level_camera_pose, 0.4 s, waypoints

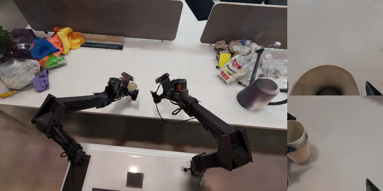R 92 708 486, -53 52 67, 78 0 62, 87. L -56 753 527, 52 52 68, 80 0 -60, 87. Camera 871, 2 85 53, 100 -2 0
R523677371447552567578500562087 L486688382552552568580500440087

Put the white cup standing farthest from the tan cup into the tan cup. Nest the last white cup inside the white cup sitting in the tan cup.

R523677371447552567578500562088 L478675373551551569580500440087
